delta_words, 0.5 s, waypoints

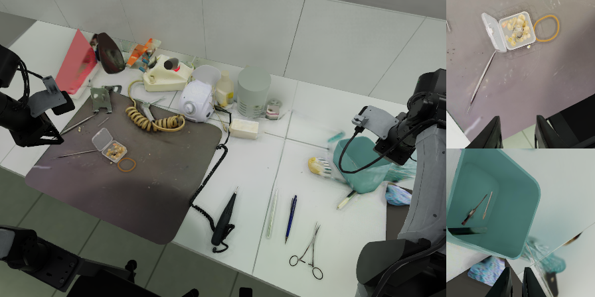R 399 559 313, 23 93 30, 60 -38 70, 11. L -394 527 324, 20 97 15, 64 -1 -77, 26. Camera 720, 0 88 48, 100 0 0

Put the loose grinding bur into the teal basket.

R right 15 up 38 near 21 tipaway 1 tipright 3 close 1 L right 0
